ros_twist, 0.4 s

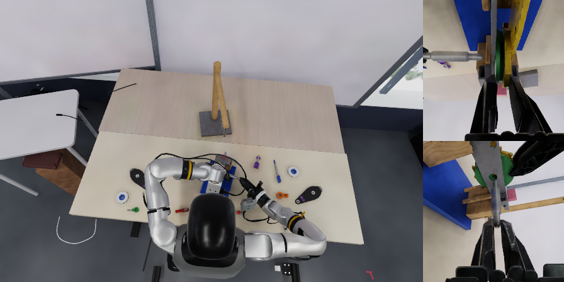R 267 -114 89, 70 70 -12, 26 -10 96, 7. L 295 -22 122, 49 -11 -87, 23 97 0, 13. Camera -91 8 1041, 49 1 -87, 7 -100 2

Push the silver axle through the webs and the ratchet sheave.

right_twist: {linear: {x: 0.000, y: 0.000, z: 0.000}, angular: {x: 0.00, y: 0.00, z: 0.00}}
right_gripper: {position: 0.000}
left_twist: {linear: {x: 0.001, y: 0.000, z: -0.008}, angular: {x: 0.00, y: 0.00, z: 0.00}}
left_gripper: {position: 0.000}
